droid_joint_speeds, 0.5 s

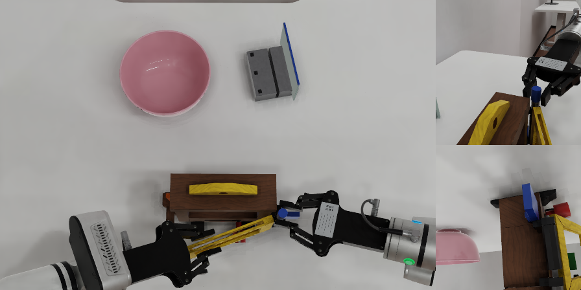R joints 11 110 -84 -40 -76 -85 236, 288 -92 140, 25 94 -25, -97 26 0, 20. L joints -1 -94 136 88 -113 -29 96, 249 20 126, 30 -81 -50, -94 -35 0, 19. Camera 165 5 950, 27 0 -96, 0 -100 0

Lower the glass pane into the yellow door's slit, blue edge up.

[0.05, -0.22, 0.00, -0.09, -0.03, -0.10, 0.01, 0.69, 0.09, 0.12, -0.06, 0.10, -0.05, -0.07, 0.03, 0.69]
